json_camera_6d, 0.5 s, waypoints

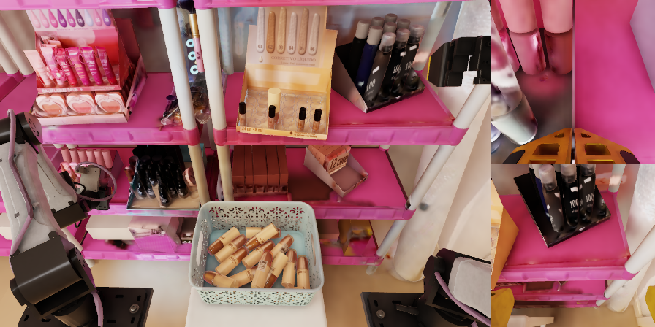R 355 -149 467, 4 -21 98, 100 1 -4, 94. L -445 87 947, 6 -20 98, 100 2 -6, 2. Camera 740, -3 -70 -71
{"right": {"position": [0.355, -0.149, 0.467], "rotation": [-0.001, -0.979, -0.206, 0.999, 0.006, -0.036], "gripper": 0.094}, "left": {"position": [-0.445, 0.087, 0.947], "rotation": [0.013, -0.980, -0.200, 0.998, 0.025, -0.060], "gripper": 0.002}}

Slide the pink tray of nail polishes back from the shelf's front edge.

{"right": {"position": [0.355, -0.149, 0.467], "rotation": [-0.002, -0.979, -0.206, 0.999, 0.006, -0.036], "gripper": 0.094}, "left": {"position": [-0.448, 0.089, 0.944], "rotation": [0.004, -0.983, -0.186, 0.999, 0.013, -0.049], "gripper": 0.000}}
